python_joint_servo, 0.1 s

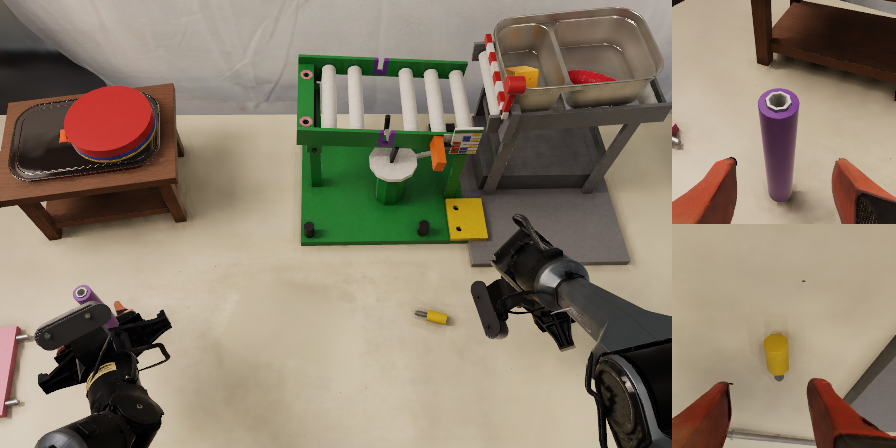R joints 13 106 -56 -35 50 -65, 319 -334 64, 10 -46 -88, 98 17 2, 44. L joints -33 81 -18 -89 -51 38, 281 307 126, 74 45 -50, 51 -86 -1, 51. Camera -2 -8 849, 51 -1 -86, -2 -100 0
right.servo_j([0.224, 1.850, -0.984, -0.615, 0.874, -1.129])
right.gripper.move(0.044)
left.servo_j([-0.570, 1.413, -0.315, -1.545, -0.898, 0.671])
left.gripper.move(0.051)

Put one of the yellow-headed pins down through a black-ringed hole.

right.servo_j([0.241, 1.858, -1.001, -0.648, 0.906, -1.129])
left.servo_j([-0.562, 1.408, -0.318, -1.560, -0.900, 0.681])
left.gripper.move(0.052)
